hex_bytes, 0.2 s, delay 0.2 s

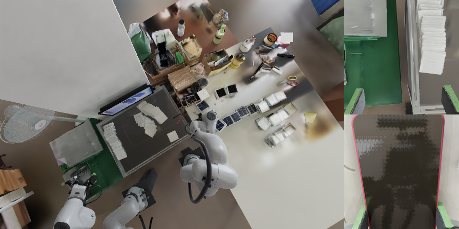R 281 1285 121, 2 100 -2, 53 -2 -85, 78. L -578 984 -293, -23 89 39, 86 0 51, 91. Camera 1364, 0 99 14, 100 0 0

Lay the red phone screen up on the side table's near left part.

7FE7F97FA800800800948800800800800800800000
